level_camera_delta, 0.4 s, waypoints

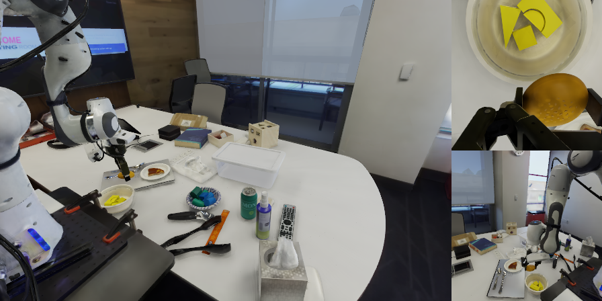R -455 533 806, 5 100 2, -59 1 80, 69. Camera 649, -1 46 89, 100 2 0

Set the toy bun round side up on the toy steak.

R559522657511499487460
